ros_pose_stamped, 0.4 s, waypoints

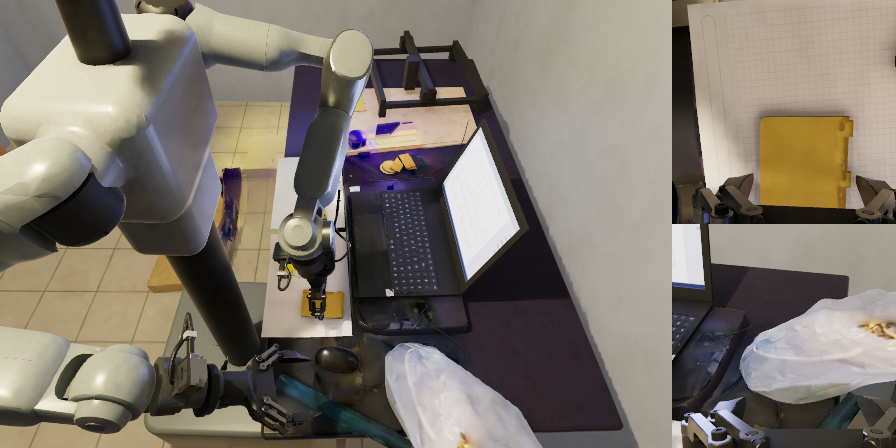R 301 -331 202, 80 22 -56, 27 -96 1, 89. L 298 -76 11, 7 0 -100, 2 100 0, 86. Camera 345 -538 901, -2 62 -78, 100 3 0
right_pose: {position: {x: 0.3006, y: -0.3310, z: 0.2019}, orientation: {x: -0.875, y: -0.121, z: -0.464, w: 0.061}}
right_gripper: {position: 0.0894}
left_pose: {position: {x: 0.2981, y: -0.0762, z: 0.0107}, orientation: {x: 0.011, y: 0.999, z: 0.001, w: 0.035}}
left_gripper: {position: 0.0858}

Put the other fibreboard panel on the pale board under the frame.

left_pose: {position: {x: 0.2977, y: -0.0761, z: 0.0123}, orientation: {x: 0.005, y: 0.999, z: 0.001, w: 0.035}}
left_gripper: {position: 0.0843}
